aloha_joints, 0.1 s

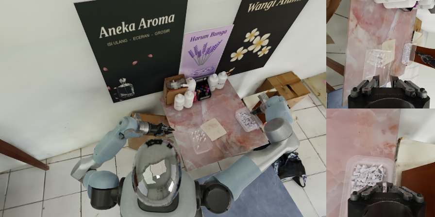R joints -127 -40 43 51 90 -16 -39, 588 -605 76, 34 3 -94, 47 -87 14, 9. L joints 34 -55 -1 -124 -158 12 -72, 373 -49 197, 19 -78 -60, 35 -52 78, 24. Camera -84 -29 1249, 50 3 -86, 5 -100 -1
[0.590, -0.956, -0.025, -2.172, -2.760, 0.210, -1.249, 0.23, -2.220, -0.696, 0.755, 0.883, 1.578, -0.282, -0.672, 0.08]

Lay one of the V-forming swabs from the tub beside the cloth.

[0.590, -0.956, -0.025, -2.172, -2.760, 0.210, -1.249, 0.23, -2.328, -0.728, 0.791, 0.809, 1.614, -0.257, -0.678, 0.08]
